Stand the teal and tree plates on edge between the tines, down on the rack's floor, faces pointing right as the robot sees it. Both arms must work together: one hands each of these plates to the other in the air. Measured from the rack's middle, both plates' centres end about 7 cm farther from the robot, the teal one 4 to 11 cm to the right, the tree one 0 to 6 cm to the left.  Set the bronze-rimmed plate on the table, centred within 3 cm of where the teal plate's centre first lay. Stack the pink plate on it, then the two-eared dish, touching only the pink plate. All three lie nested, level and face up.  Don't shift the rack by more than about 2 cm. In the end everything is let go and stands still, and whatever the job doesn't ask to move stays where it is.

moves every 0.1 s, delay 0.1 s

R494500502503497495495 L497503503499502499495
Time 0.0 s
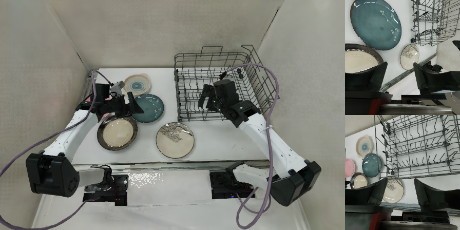C560 R546656366494563577598517494082 L458674360556568547579440492082

R489500505506494490495 L494505506497503498495
R479499506509490484490 L492508509496504497491
R474497509513488480493 L492506509496505497495
R472494510515487478490 L492501511497507496490
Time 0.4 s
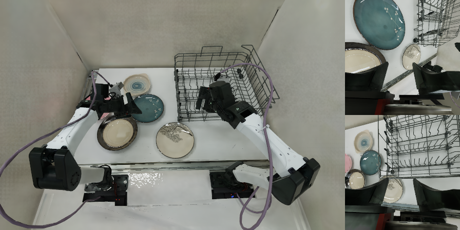C560 R539657365492561579600507505072 L455680361556571542579439498073

R472492511517487478494 L491499513498508495494
R473490511518488478491 L488501515497509494489
R473489511518488478495 L487505514495509494494
R473489511518488478493 L487505513494509494490
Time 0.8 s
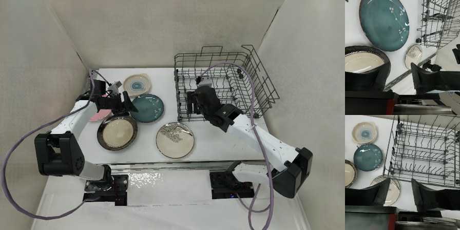C560 R527657365489553584597486522062 L450684366559572536577437499061

R473488511518488479500 L488504513495508494494
R473489510518488479493 L488504512495508494490
R472489509517489479495 L488504512494508494494
R471488508518489479492 L487505513494508494491
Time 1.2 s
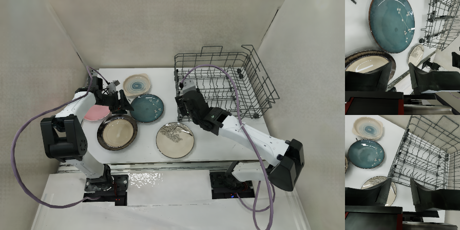C560 R517657366484545588587464534055 L445689371562573528576435502050

R471488508518489479495 L487506512493507494495
R471487507518489480493 L488507511493507494491
R472487507518489480500 L489507511493506494494
R471488506518489480493 L490507512494506494492
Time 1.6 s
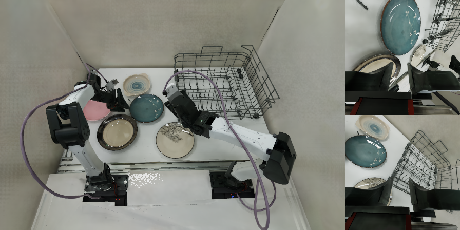C560 R506656366479537591572443540046 L439695376564574520575434504040

R471489505517489480495 L490508512493506494500
R471490504517489481495 L491509512493505493500
R471490504517489481500 L492510512493505493500
R471489504517490482500 L494511509493504493500
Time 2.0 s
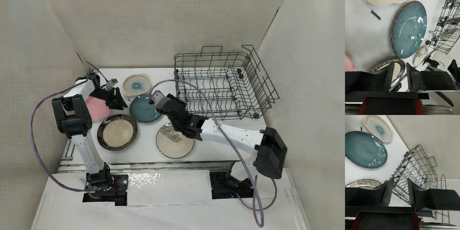C560 R496657366472530591553425541041 L434701382566574513574433506036

R472490504517490483500 L495509508493504494500
R479489503514493487500 L499502504495503494500
R482487503513494490500 L501498502496503494500
R484487502512495492500 L502496499497502494500
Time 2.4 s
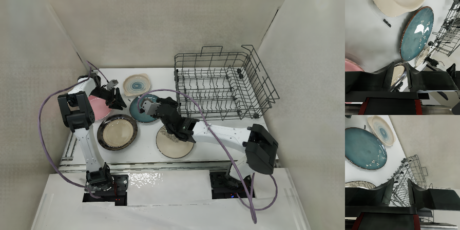C560 R489658366467525591535414537041 L432707385567574507573432508036

R484488502511496492500 L502495500498502495500
R484490501509496493500 L502497500498501495500
R487490501508497495500 L502496500498501495500
R488488501507498497500 L502497502498501495500
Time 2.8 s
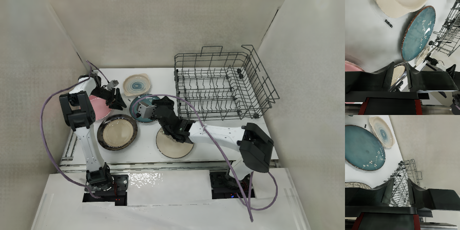C560 R485658366465523591524409533041 L432708385568574505573432508036

R488487501507498498500 L501498503498501495500
R487488500507497498500 L501499504498501495500
R488487500506498499500 L502498502498501495500
R490486500505499502500 L502495500498501495500
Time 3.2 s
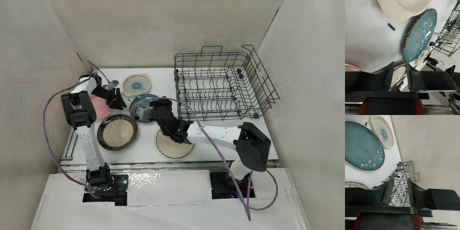C560 R483659366463522590518406530041 L432710387568573504573432509036

R492486500504499503500 L503493498499500495500
R493485500504500504500 L503491498499500495500
R493486500504500504500 L503492498499500495500
R493486500504500504500 L503492498499500495500
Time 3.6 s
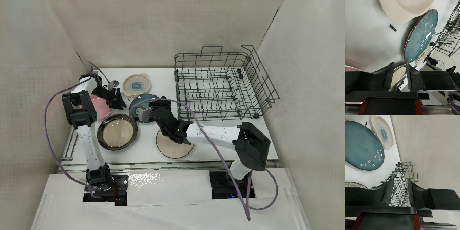C560 R483658366463521590517406529041 L432710386568573504573432509036

R494488500503500504500 L503492499500500496500
R496490501502501503500 L503494500500500497500
R499491502501501502500 L502497500
R500494501
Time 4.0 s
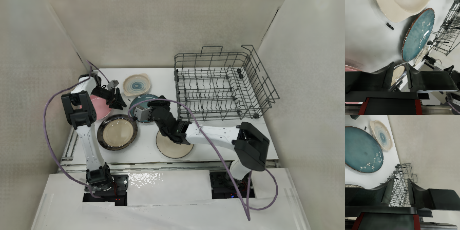C560 R481655366462518591520406527041 L432708386571571503570429510036

hold
hold
R501502500 L500502500
R501502500
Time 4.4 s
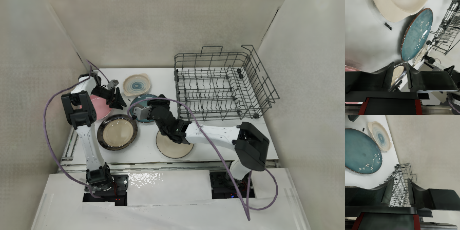C560 R481655366462518591520406527041 L433708386571570503570429510036

hold
R501502500
hold
hold
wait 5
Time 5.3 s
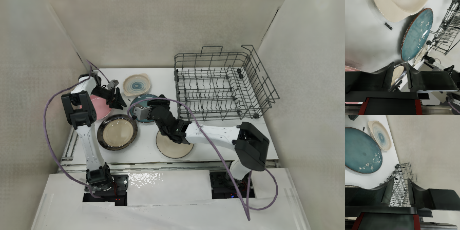C560 R481655366462518591520406527041 L433708386571570503570429510036

L507508502502500501500
L514516505503499501500
L521521503
L527519502501499500500
L529510504
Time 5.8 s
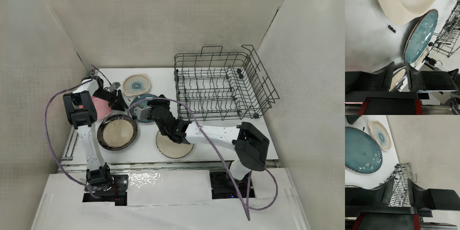C560 R481655366462518591520406527041 L436715386571570503570429510036

L529502506502499500500
L527500504
L526501503502500502500
L518501501502501503500
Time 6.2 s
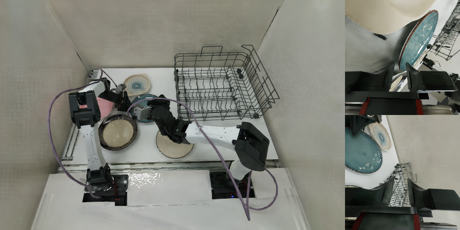C560 R481655366462518591520406527041 L445716386573568503567427512035

L509501501502501504500
L501501500502501504500
L498501499502500504500
L499502499502500504465
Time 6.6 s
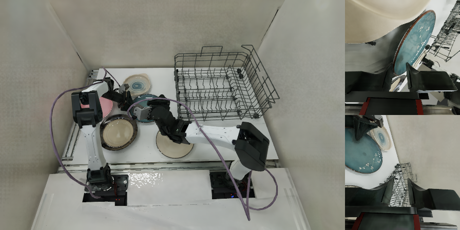C560 R481655366462518591520406527041 L447716387573568503567427512035

L499502499502500504465
L499497499502501503478
L498492499501501503491
L497482497501501498491
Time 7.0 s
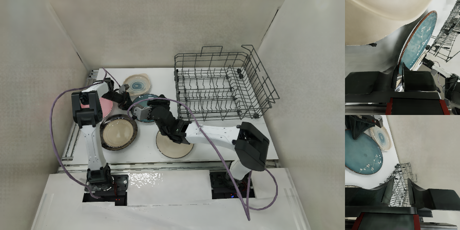C560 R481655366462518591520406527041 L448716387574567503567426511011

L497473496501501492491
L495461495501501486491
L495450495501501482491
L492451498502501483493
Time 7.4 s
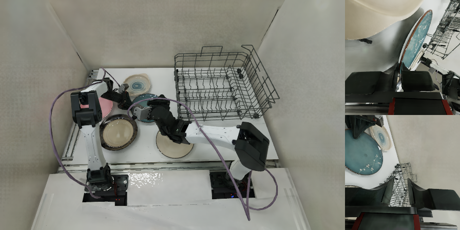C560 R481655366462518591520406527041 L447712386578563502562423511007

L493453500502500482494
L500462502502499484494
L507470501501499485494
L512474500499499485494
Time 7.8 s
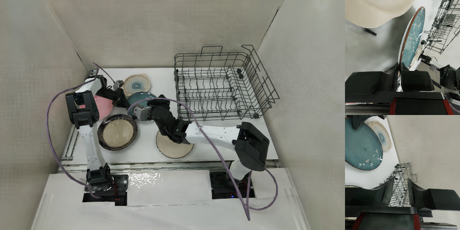C560 R481655366462518591520406527041 L442707387578563504562422507007

L513474500499498485494
L513474501499498485494
L513473502499498485494
L518459508502493487494
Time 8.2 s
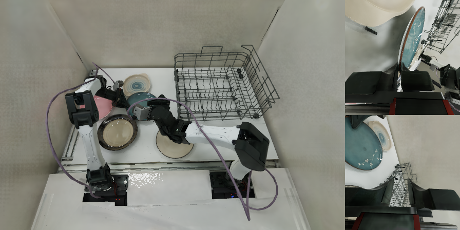C560 R481655366462518591520406527041 L442707386578563503562422508007

L523445514506488489494
L529424518511483493494
L527425516513487493494
L521431516514491493494
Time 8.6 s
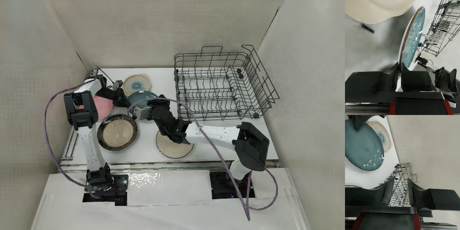C560 R481655366462518591520406527041 L445700387577563511561422515007

L520429518516490496494
L520430515514486500494
L523419513516483505494
L521425513517487504494
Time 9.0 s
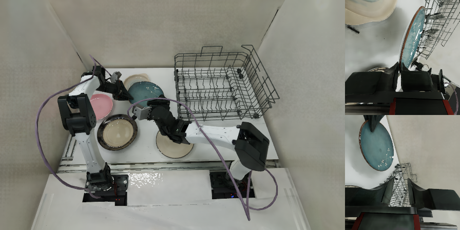C560 R481655366462518591520406527041 L448687390572566523564425517007

L520416515520487505494
L517417515521485507494
L515422510518482512494
L518417504519482515494
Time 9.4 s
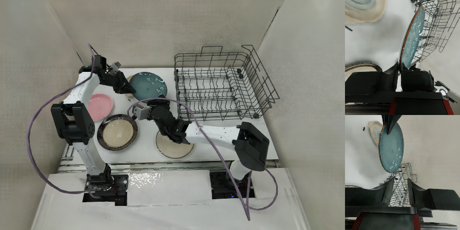C560 R481655366462518591520406527041 L453671391561571535570431518007

L513426503518486510494
L508439503517491505494
L503454506514494501494
L501465508512495501494
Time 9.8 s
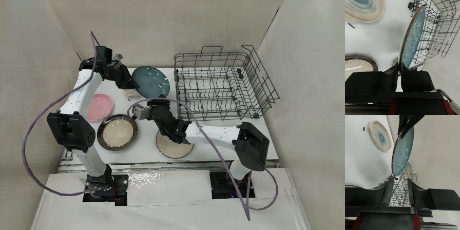C560 R481655366462518591520406527041 L457660388550576542576439520007

L503465509513496500494
L507461510515498499494
L510458511516499499494
L510457512517500498494
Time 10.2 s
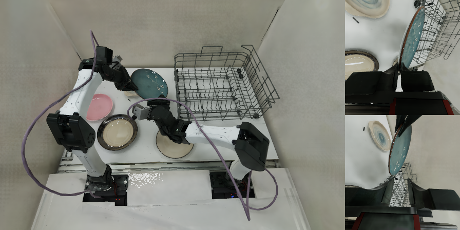C560 R481655366462518591520406527041 L456661385546580539578443524007

L508457514518499497494
L506461516518499497494
L504463516517499497494
L505462516517499497494
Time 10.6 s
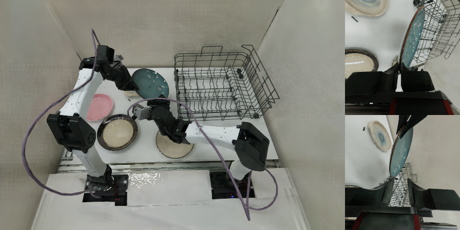C560 R481655366462518591520406527041 L457660385546580539579443523007

L505462516518499496494
L505463516517499496494
L504468515516499497494
L504476515513500497494
